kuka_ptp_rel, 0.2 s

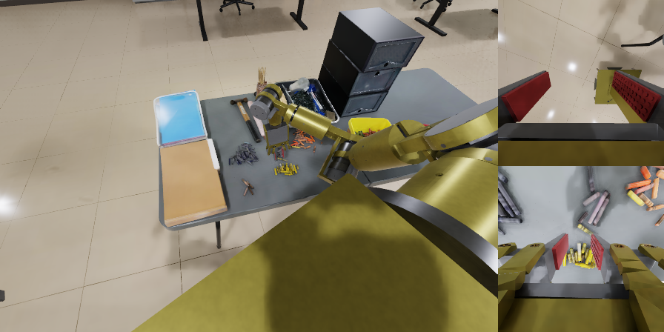R joints -65 76 -119 81 16 -104 -133, 468 -503 51, -7 -17 -98, -39 -90 18, 35. L joints -122 -83 108 -115 -25 142 -32, 411 439 252, -1 0 -100, 0 -100 0, 83. Torso joints 295. Base. Head -35 54. Camera 51 -38 824, 47 -34 -81, -58 -81 0

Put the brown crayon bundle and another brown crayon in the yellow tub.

R: PTP_REL {A1 -1.54, A2 4.44, A3 -4.66, A4 3.97, A5 -0.30, A6 0.33, A7 -2.27}
R: GRIP(34.9)
SET_base({forward 0.0, left 0.1, turn_left 0.09})
